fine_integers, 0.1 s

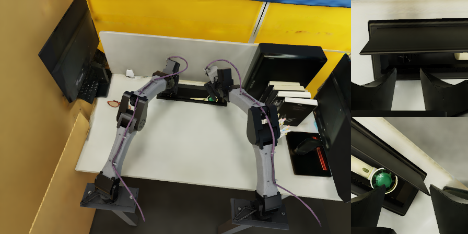R 594 -140 65, 75 12 -65, 47 -78 40, 77. L 573 129 40, 60 -2 -80, -4 -100 0, 41. Camera -189 46 957, 54 3 -84, 10 -99 3
59407,-14018,6454,25359,9545,12292,7664,57268,12910,4002,29647,-587,9975,4075

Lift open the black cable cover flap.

58065,-12232,6124,27594,5955,12444,7683,57169,12860,3773,29721,-605,9914,4012
